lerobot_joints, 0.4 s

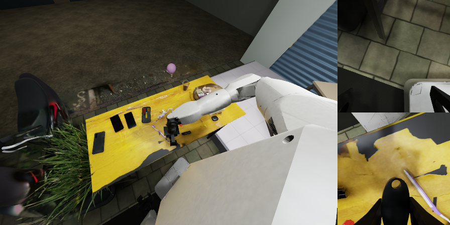R joints -37 -59 80 116 31 -7 68, 329 -175 91, -10 10 -99, 62 78 1, 32. L joints -1 7 -12 -7 16 -30 6, 190 305 -374, 58 1 -82, 0 -100 -1, 89. Torso joints -71. Base. Head -45 60. Camera 186 0 825, 35 -36 -86, -71 -70 1
{"right_j1.pos": -36.6, "right_j2.pos": -59.0, "right_j3.pos": 80.0, "right_j4.pos": 115.7, "right_j5.pos": 30.7, "right_j6.pos": -7.0, "right_j7.pos": 67.9, "right_grip.pos": 36, "left_j1.pos": -1.3, "left_j2.pos": 7.1, "left_j3.pos": -11.6, "left_j4.pos": -6.6, "left_j5.pos": 15.7, "left_j6.pos": -29.8, "left_j7.pos": 6.2, "left_grip.pos": 99, "t1.pos": -71.2, "forward.pos": 0.0, "left.pos": 0.0, "turn_left.pos": 0.0, "pan.pos": -45.1, "tilt.pos": 59.7}

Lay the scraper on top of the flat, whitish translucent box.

{"right_j1.pos": -33.6, "right_j2.pos": -66.9, "right_j3.pos": 78.2, "right_j4.pos": 117.2, "right_j5.pos": 26.6, "right_j6.pos": -10.1, "right_j7.pos": 62.2, "right_grip.pos": 23, "left_j1.pos": -1.3, "left_j2.pos": 7.1, "left_j3.pos": -11.6, "left_j4.pos": -6.6, "left_j5.pos": 15.7, "left_j6.pos": -29.8, "left_j7.pos": 6.2, "left_grip.pos": 99, "t1.pos": -71.2, "forward.pos": 0.0, "left.pos": 0.0, "turn_left.pos": 0.0, "pan.pos": -45.1, "tilt.pos": 59.6}
